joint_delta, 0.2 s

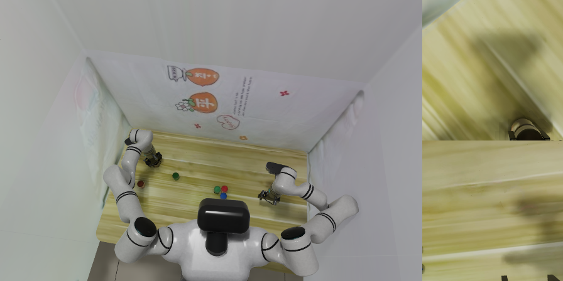R joints 33 79 -117 -120 -114 -102 253, 223 -234 112, -1 0 -100, -18 -98 0, 56. L joints -49 -88 112 38 116 77 -231, 401 333 33, 1 -1 -100, 72 -70 2, 35. Camera -45 16 1280, 43 2 -90, 6 -100 0

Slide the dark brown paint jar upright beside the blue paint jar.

R500500500500500500500501 L570515515675522533384493
